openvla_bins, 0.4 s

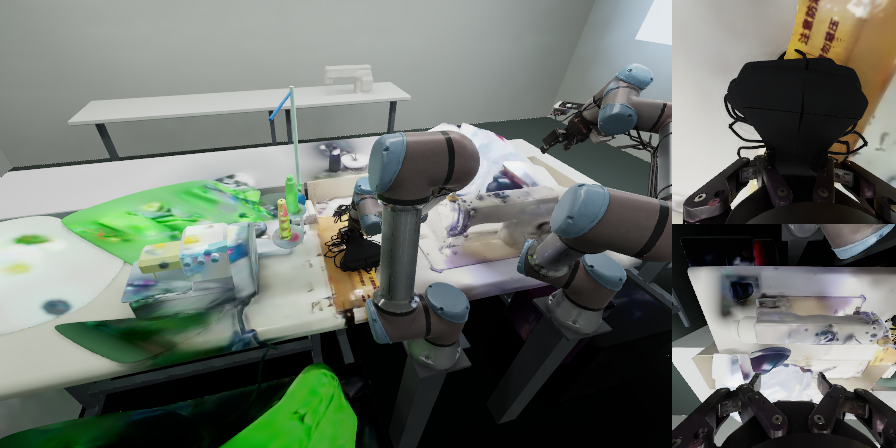R 749 -255 1113, -11 42 90, -97 14 -18, 87. L 68 68 1303, -11 63 77, -90 27 -35, 64. Camera 1048, 0 -79 -61

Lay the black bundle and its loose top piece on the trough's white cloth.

128 128 128 128 128 128 254 135 64 100 128 128 128 73
